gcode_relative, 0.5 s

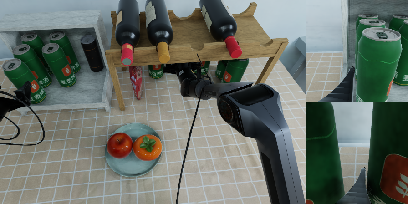R 635 -186 70, 97 1 -25, 2 -100 2, 66. L 450 358 180, 99 -10 -13, -9 -100 2, 89. Camera 13 -37 595, 62 -4 -79, -10 -99 -3

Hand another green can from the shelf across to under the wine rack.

T1 G91 G1 X-7.8 Y-0.5 Z-38.0 A0.0 B3.9 C0.0 S53.6
T2 G91 G1 X-0.1 Y-0.4 Z0.4 A0.4 B0.0 C0.0 S87.6
